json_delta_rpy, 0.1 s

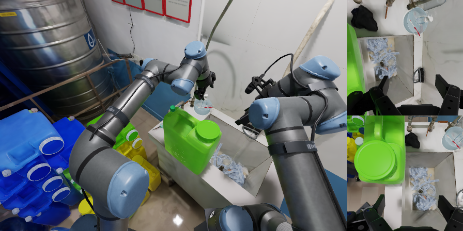R 343 -362 462, 27 26 -93, 70 -72 0, 87. L 548 -258 435, 28 -37 -89, 62 -64 46, 80. Camera -56 -39 939, 66 -4 -75, -5 -100 1

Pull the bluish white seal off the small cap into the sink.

{"left": {"position": {"x": -0.7, "y": 9.7, "z": 10.2}, "rotation": {"roll": 0.9, "pitch": 0.1, "yaw": 0.5}, "grip": 0.98}}
